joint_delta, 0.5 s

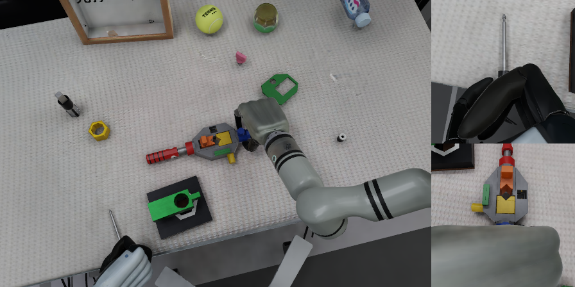R joints 55 -110 22 -90 -17 74 -62, 408 -62 13, -4 49 -87, 100 8 0, 28, tips -16 97 108, -33 123 135, -29 87 77, -41 86 60, -60 81 54. L joints -33 -92 39 -85 93 84 89, 224 235 8, 41 21 -89, 19 -97 -14, 25, tips 16 94 111, 41 115 137, 36 84 80, 49 85 63, 64 81 53. Camera 154 62 770, 31 -8 -95, -22 -98 0

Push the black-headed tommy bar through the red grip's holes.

R500500500500500500500472t500500500i500500500 L501495498508499500496475t498502495i499495498l500500500
